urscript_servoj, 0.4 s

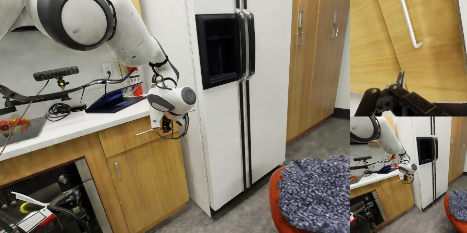R joints -17 54 31 -93 61 142 -23, 697 262 85, 20 85 -49, 36 40 84, 87. Camera 186 -446 389, 62 72 -32, 71 -69 -15
servoj([-0.3010, 0.9488, 0.5493, -1.6286, 1.0723, 2.4757, -0.4090])
rq_move(0)

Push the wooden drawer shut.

halt
